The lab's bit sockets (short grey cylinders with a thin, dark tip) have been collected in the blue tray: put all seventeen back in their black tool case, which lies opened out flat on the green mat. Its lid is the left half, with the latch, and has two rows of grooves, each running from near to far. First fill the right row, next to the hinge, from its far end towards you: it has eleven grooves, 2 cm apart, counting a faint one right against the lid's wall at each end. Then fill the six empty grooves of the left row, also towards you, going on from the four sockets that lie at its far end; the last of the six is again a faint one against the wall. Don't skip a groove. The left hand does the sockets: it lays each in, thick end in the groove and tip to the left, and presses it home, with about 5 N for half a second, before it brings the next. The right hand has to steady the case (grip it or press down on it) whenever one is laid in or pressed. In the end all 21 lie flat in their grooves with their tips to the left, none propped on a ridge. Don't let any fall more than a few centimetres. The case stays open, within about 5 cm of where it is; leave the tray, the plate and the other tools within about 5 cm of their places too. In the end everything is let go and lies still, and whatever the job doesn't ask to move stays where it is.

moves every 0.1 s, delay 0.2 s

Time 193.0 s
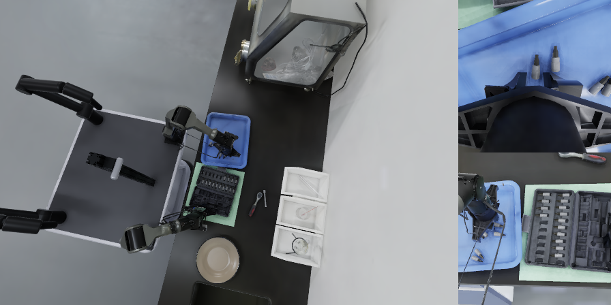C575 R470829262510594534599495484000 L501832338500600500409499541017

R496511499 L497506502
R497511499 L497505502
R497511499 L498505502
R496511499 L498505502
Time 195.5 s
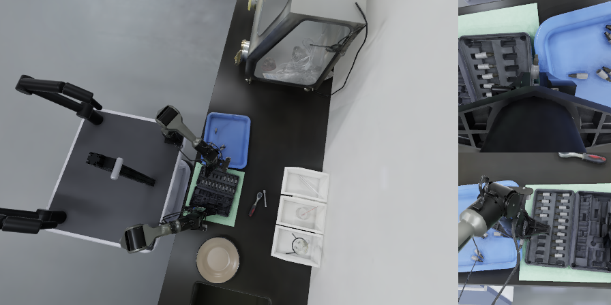C575 R470829262510594534599495484000 L479820314498600496550504587011

R496511499 L474497467497562499500
R497511499 L474499468497561500500
R497511499 L476505471498555502500
R496511499 L477511473500551503500
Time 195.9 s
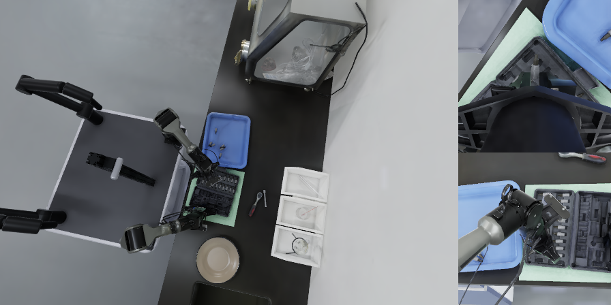C575 R470829262510594534599495484000 L471819303496600496594505533011

R496511499 L481512478500541503500
R496511499 L484510482500533503500
R496511499 L489505488499521503500
R496511499 L493502492499513502500
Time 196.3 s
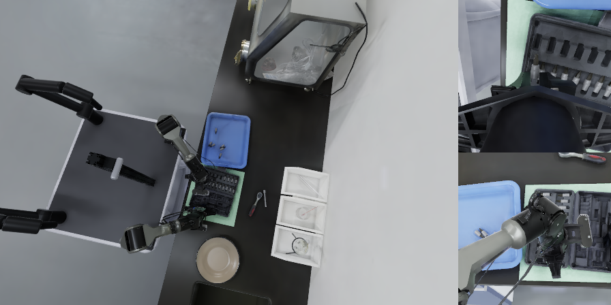C575 R470829262510594534599495484000 L465824297491600500599509488011

R497511499 L495498495499507502500
R496511499 L496497497499503502500
R496511499 L497496498
R496511499 L497496498
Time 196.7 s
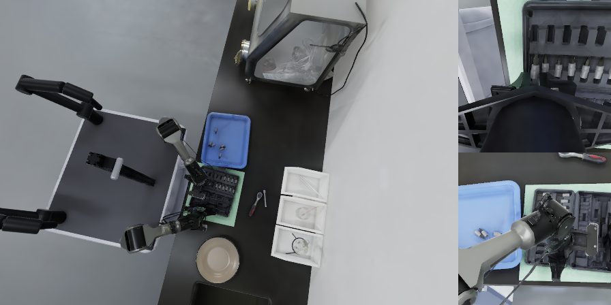C575 R470829262510594534599495484000 L463826295490599502596510474011

R497511499 L497496498
R497511499 L497496498
R496511499 L498496499
R496511499 L499497499
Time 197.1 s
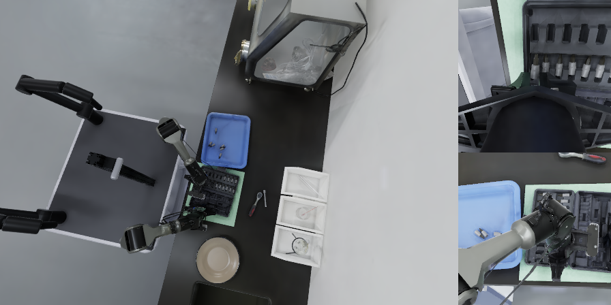C575 R470829262510594534599495484000 L463825294489599502596511473011

R496511499 L500498500
R497511499 L500498500
R496511499
R497511499
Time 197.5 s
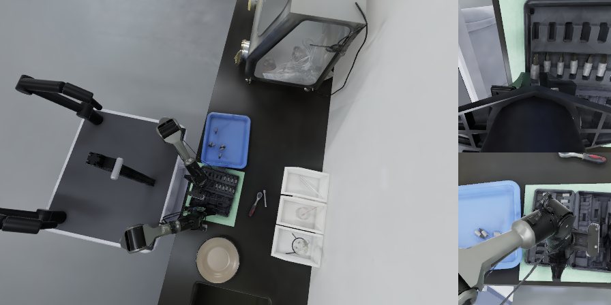C575 R470829262510594534599495484000 L463825294488599502596512473011

R496511499 L500504501501500500500
R496511499 L499510502503500501500
R496511499 L499511502503500502500
R496511499 L499512502504500502500
R496511499 L499508502503500501507
R496511499 L500504501501500500507
R497511499 L500498501500501498500
R496511499 L501494501499502496500
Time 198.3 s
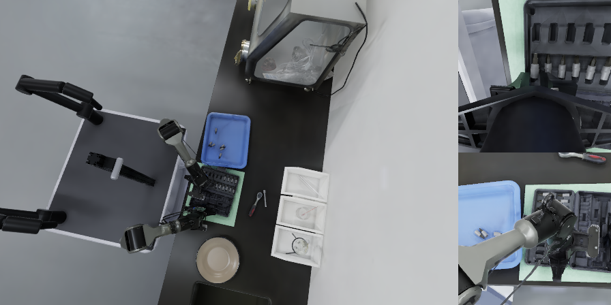C575 R470829262510594534599495484000 L462827294487599504595514473015

R496511499 L503494501499503493500
R496511499 L504497502498504490500
R496511499 L509500503496508482500
R497511499 L514501503493512475500
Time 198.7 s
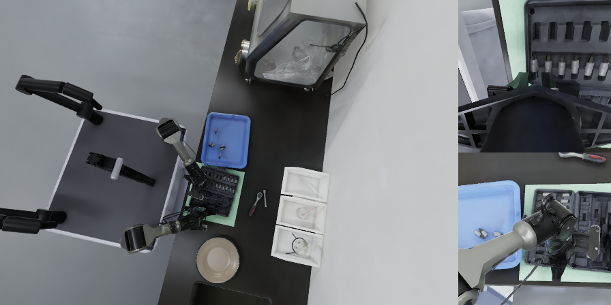C575 R470829262510594534599495484000 L462825295491600503595510470017

R497511499 L517500502490515472500
R496511499 L519498500488516471500
R496511499 L517499498489513477500
R497511499 L515499496490511482500
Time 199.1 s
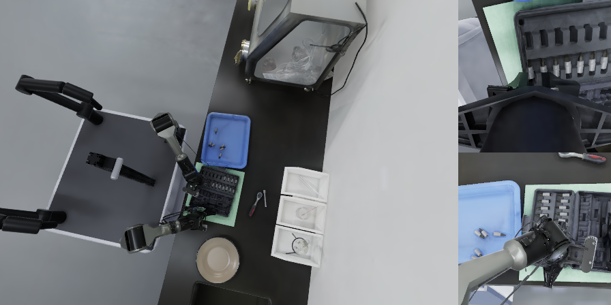C575 R470829262510594534599495484000 L464825297512599497590488459017

R496511499 L511499494493507489500
R497511499 L508499493495505493500
R497511499 L506499492496503496500
R496511499 L505500492497503496500
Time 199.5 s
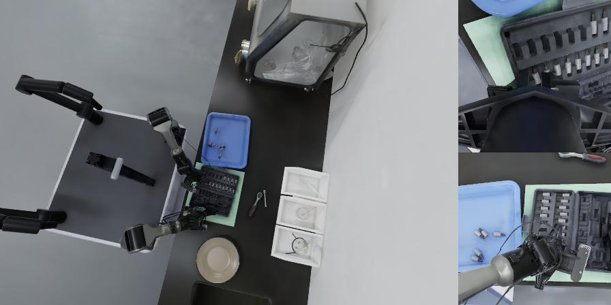C575 R470829262510594534599495484000 L467825299526596488583471452017

R496511499 L505500492497503496500
R496511499 L505500492497503497500
R496511499 L503505495499502498500
R497511499 L501511499502501500500
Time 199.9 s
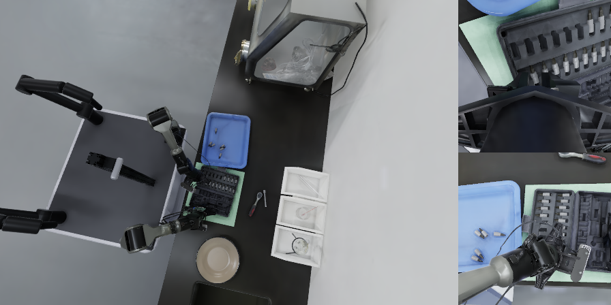C575 R470829262510594534599495484000 L468825297528595486581469451017

R496511499 L500513501503500501500
R496511499 L500514502504500502500
R496511499 L500510501
R497511499 L500507501
